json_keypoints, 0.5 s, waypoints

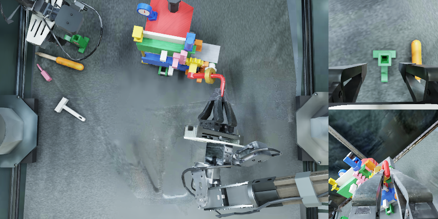R 74 -118 207, 99 -16 -6, -16 -76 -63, 8. L 267 263 77, -9 -23 -97, -92 39 0, 48. Camera 2 -2 719, 8 1 -100, -1 -100 -1
{"right": {"points": [-44.1, -99.2, 214.1, 76.4, -107.3, 216.3, 72.0, -128.8, 198.5]}, "left": {"points": [278.5, 290.1, 193.2, 235.8, 275.9, 76.9, 298.5, 249.6, 77.0]}}

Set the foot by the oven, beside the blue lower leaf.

{"right": {"points": [-44.1, -99.1, 214.3, 76.3, -108.1, 215.7, 72.2, -127.9, 199.3]}, "left": {"points": [274.2, 284.2, 172.5, 231.3, 270.6, 56.2, 293.3, 243.6, 56.1]}}
